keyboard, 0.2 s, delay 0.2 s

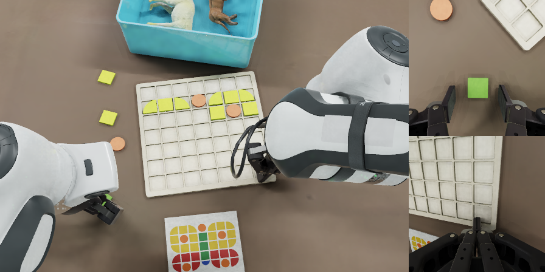R 95 841 362, -36 93 -5, 92 36 13, 0. L -171 846 319, 15 96 22, 82 0 -57, 54. Camera 860, 0 89 46, 100 0 0

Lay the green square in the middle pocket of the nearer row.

R> x1 L> d1 f1 x40
